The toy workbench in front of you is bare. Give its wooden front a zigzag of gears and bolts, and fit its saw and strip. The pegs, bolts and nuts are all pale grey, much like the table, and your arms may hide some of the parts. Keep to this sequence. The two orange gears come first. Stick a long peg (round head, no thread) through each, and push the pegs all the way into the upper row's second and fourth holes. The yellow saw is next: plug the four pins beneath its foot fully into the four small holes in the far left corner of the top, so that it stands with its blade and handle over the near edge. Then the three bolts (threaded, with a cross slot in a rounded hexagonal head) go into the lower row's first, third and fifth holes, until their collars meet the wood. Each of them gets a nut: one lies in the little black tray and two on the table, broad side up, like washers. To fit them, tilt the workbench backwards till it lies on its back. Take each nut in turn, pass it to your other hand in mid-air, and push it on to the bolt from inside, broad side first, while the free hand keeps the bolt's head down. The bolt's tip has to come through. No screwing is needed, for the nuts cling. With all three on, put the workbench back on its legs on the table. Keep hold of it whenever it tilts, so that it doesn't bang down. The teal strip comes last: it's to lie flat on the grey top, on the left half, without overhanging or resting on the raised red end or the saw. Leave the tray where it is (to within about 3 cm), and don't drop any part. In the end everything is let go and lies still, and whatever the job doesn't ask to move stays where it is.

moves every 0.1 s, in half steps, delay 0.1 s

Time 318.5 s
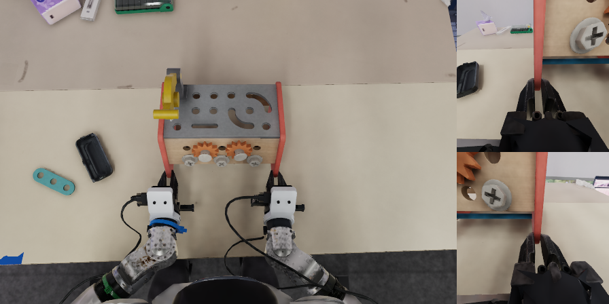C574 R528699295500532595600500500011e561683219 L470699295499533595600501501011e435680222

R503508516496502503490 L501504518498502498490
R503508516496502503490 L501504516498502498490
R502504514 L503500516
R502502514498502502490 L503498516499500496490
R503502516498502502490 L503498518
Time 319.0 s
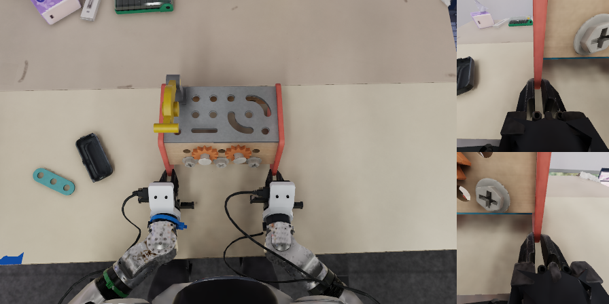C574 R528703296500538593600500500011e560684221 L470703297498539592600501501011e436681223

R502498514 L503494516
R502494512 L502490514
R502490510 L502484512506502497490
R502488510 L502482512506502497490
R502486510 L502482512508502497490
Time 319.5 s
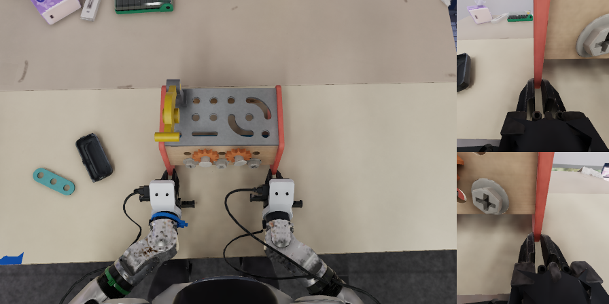C574 R528705297500541591600499500011e560684222 L470705297498541591600501502011e436681224

R502486510506500501490 L502480512508502499490
R501486508506500501490 L502480512508502499490
R501486508506500501490 L502482510508502499490
R501488506 L501484508508500497490
R501488506 L501484508506500497490
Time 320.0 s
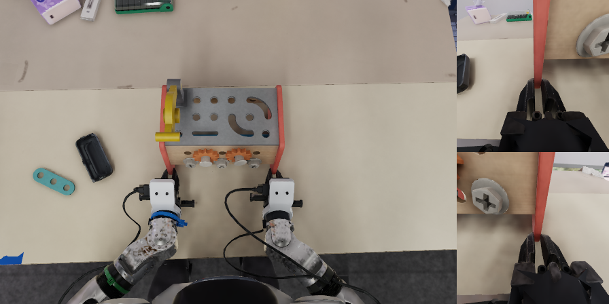C574 R528705297500541591600499500011e560684222 L470705298499541591600501500011e436681225

R501488506 L501486508506500497490
R501490504 L501488506
R501492504 L500492502
R500494502 L502494502
R502496502 L502494502
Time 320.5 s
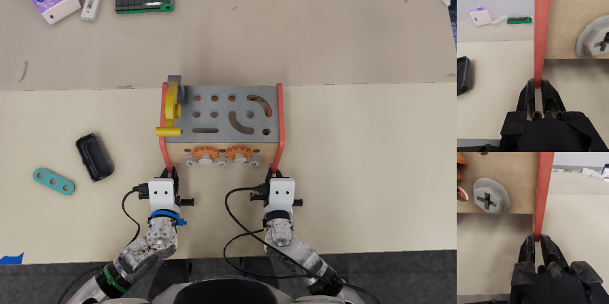C574 R528704297499539592600500501011e560684222 L470703298499539592600500501011e436681225

hold
hold
hold
hold
hold
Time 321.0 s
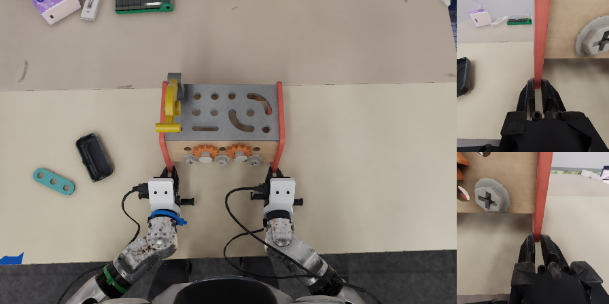C574 R528703298500538592600500500011e560684222 L470703298500539592600500500011e436681225

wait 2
R500504498502500500490 L500506500502500500490
R502506498504500501490 L500510498506500499490
R500508498506500501490 L500512498508500499490
R500510498508500501490 L498514498508498501490
R498512498506500501490 L498512498
R497512496 L497514496504498501490
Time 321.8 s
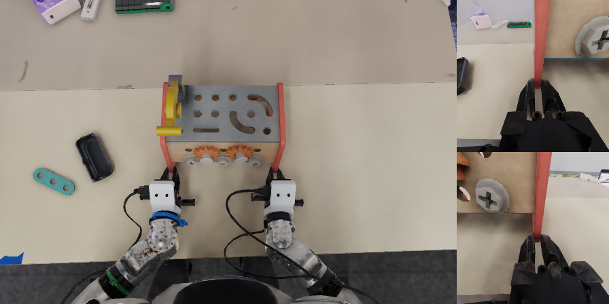C574 R528704298500534594600500500010e560684221 L470704299500534594600500500011e437682224

R497512496502500500490 L497514496
R497512496 L497514496
R497512496 L497514496
R497512494 L497514494
R497512494 L497514494
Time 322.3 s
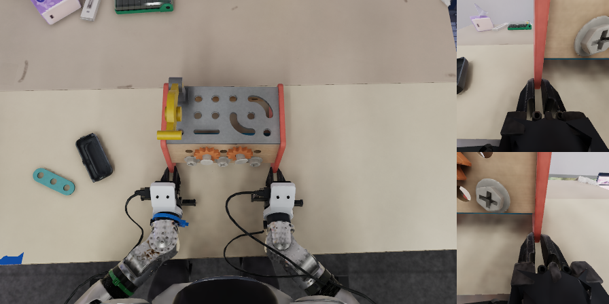C574 R528705298500531595600500500010e559684220 L471705299500531595600499500011e437682223

R497512494 L497512494
R497510494 L497512494
R497510494 L497512494
R497510494 L497512494
R497510494 L497510494
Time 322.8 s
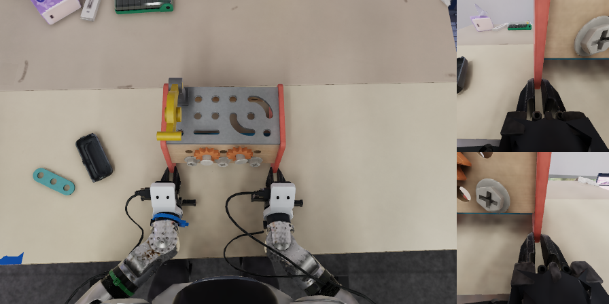C574 R528705298500531595600500500010e559684220 L471705299500531595600499500011e438682223

R497510496 L497510496
R497510496 L497510496
R497508496 L497508496
R497508496 L497508496
R497506496 L499508496
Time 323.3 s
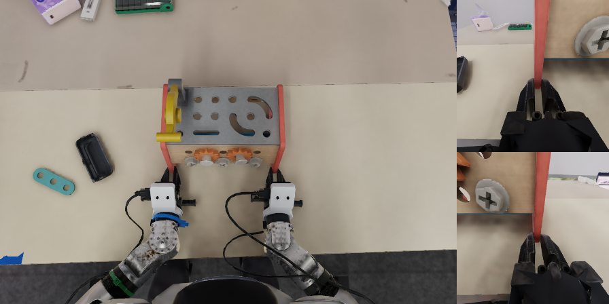C574 R528705298500531595600500500010e559684220 L470705299500531595600499501011e438682223

R498506498 L499506496
R498504498 L500506498
L500504498
L500504498
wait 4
R500502500500500500526 L500502498500500500526
R500502500500500500526 L500502500500500500526
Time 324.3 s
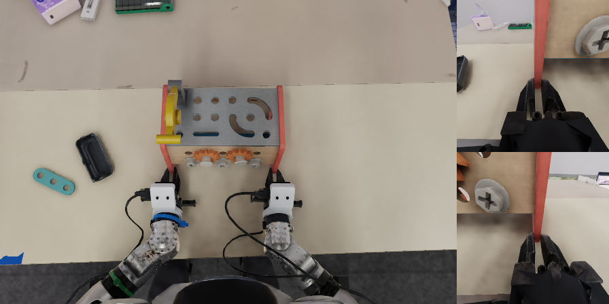C574 R528706297500532595600499500013e559684220 L470706298500532595600499501013e438682222

R500494502505500503519 L500500500500500500519
R501484506507502505500
R503488504
R503494504
R503494504
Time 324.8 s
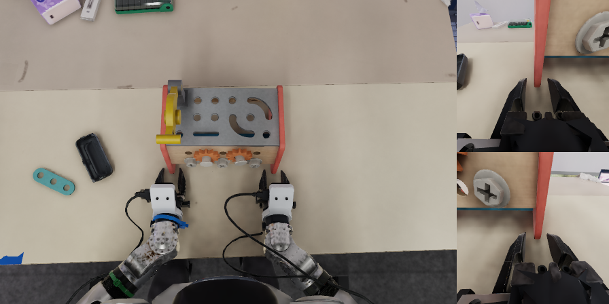C574 R528707297500533594600500500035e559684220 L470706298500532595600499501035e438682222

R500496502
hold
R499498496 L499490482
R501496492 L500480462
R500496488 L492456453510500496500
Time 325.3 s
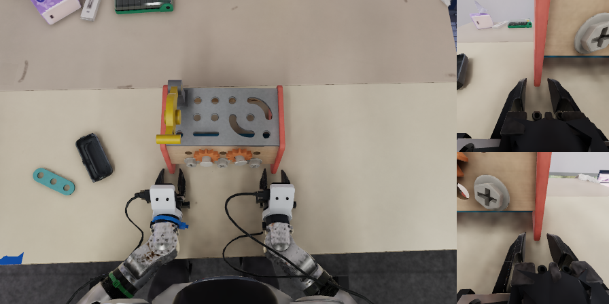C574 R528706297500532595600501500035e559684219 L470705295499533594600499501035e437681220

R500496490 L483436456519500493500
R501496492 L481434469523500490500
R498496490 L470432478525494490500
R500496488 L458432480527490492500
R500496488 L456440481525490492500
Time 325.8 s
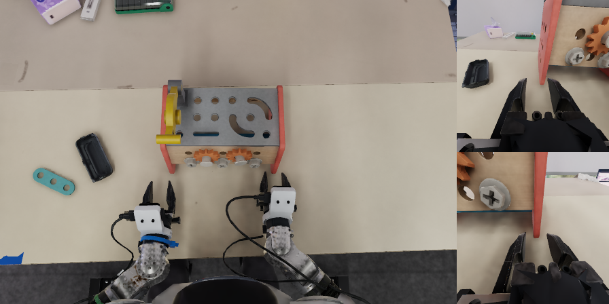C574 R528705295500532595600502499035e559684218 L464694288497521598600493505035e432675211

R499492484 L446456476518480499500
R499490482 L433474472509468505500
R498492486 L450486478505474505500
R499490482 L452496479499472508500
R500488478 L445506474494468511500
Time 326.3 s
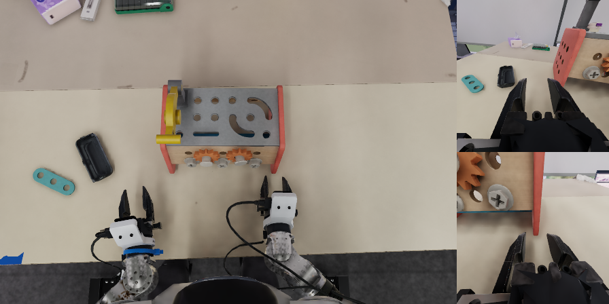C574 R528703292500532595600502499035e561682215 L452689283480514597597493521035e432671205

R501484471 L436516468490460514500
R501482471 L434518466488460514500
R503480471501496496500 L434522468488460514500
R503480471501496496500 L432526466484460517500
R506478473 L432528468484458513500
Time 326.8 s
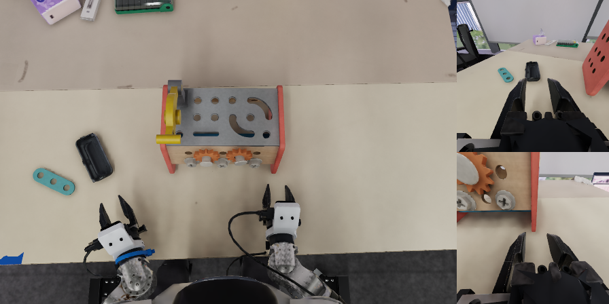C574 R529700287500532595600501500035e563679211 L440692278453518587588503547035e434671202

R506478473502496500500 L432528468483458511500
R511480478504494499500 L431532475483456505500
R514482484506494499500 L430532483482456503500e525528506
R512492502506494499500 L433534501485458492500e525534518
R510502513504494499500 L435532512485462484500
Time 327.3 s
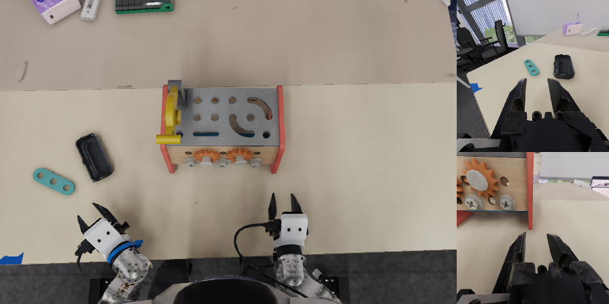C574 R531696282497530595600501503035e567674208 L425698274426525563567512574035e437676204

R508510511 L455524511490476487500
R507512507 L470522513491484483500
R505510507 L477518518495488483500
R505510507 L479516524497488480500e513520528
R505512505 L480516517497488482500e516518522
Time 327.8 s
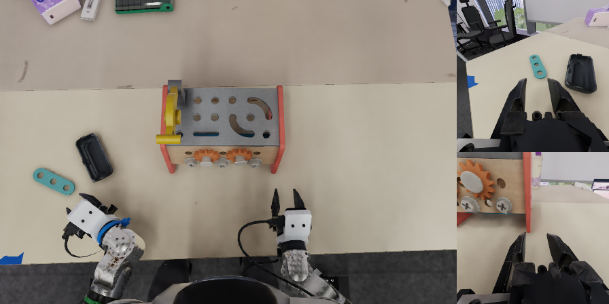C574 R533697285496529596600500505035e567674209 L418702280423537552558506582035e439680211

R505510503 L487512508496494490500
R504508501 L487506506497496494500
R502506502500498500500 L491508508499496492500
R503506504 L490508512498494490500
R503506504 L489508510498494490500
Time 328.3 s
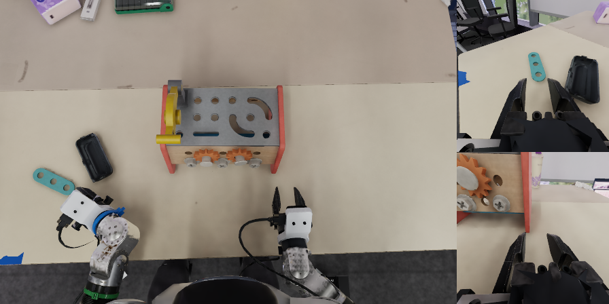C574 R533698286495529596600501505035e568674210 L416703283424543549555502584035e440683214

R503506504 L489508510498494490500
R502506502e508496511 L489508508499494492500e512510512
R502506502e508496509 L492506503497496494500e511508508
R502508498 L494504499
R501508496 L494500499
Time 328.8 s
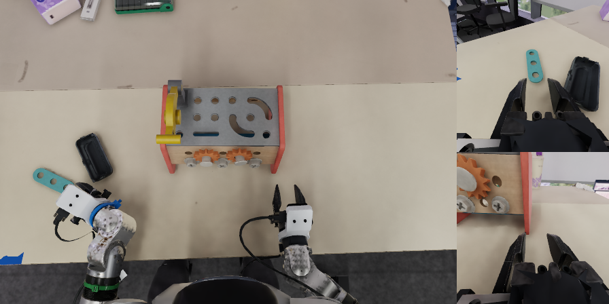C574 R533698287494528596600500506035e568674211 L415705284425548546552500585035e442684217

R501506496 L496500499
R501506496
R502506498
R502504498
hold
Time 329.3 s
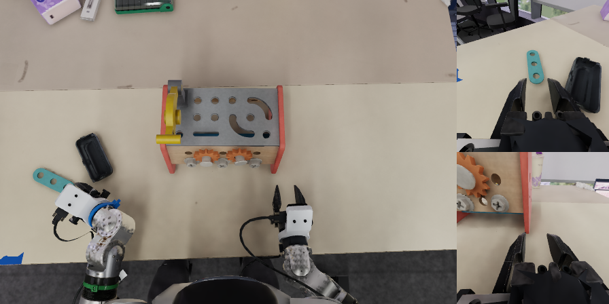C574 R534698287494528596600500506035e568674211 L415704285425548546552500585035e442684217

hold
hold
hold
L491508508500500502512
L484516513500500502512
L478518514500498502506
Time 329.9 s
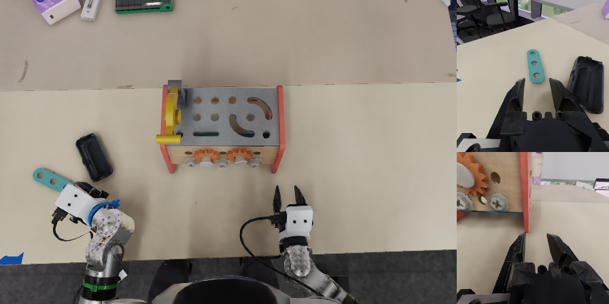C574 R534699286494529596600500506035e568674211 L414706285426549546552500585046e441684218

L480512511
L485506510
L487504510
L487504510
L485506508
